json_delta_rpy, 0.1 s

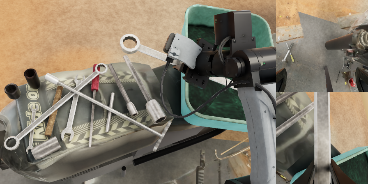R 371 -277 218, 57 24 -79, 76 -53 38, 20. L 281 358 169, 46 1 -89, -1 -100 -1, 98. Camera 60 -7 752, 42 -24 -88, -26 -96 13

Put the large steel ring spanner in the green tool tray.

{"right": {"position": {"x": 3.0, "y": -9.4, "z": -0.8}, "rotation": {"roll": 0.1, "pitch": 0.2, "yaw": -2.6}, "grip": 0.00}}
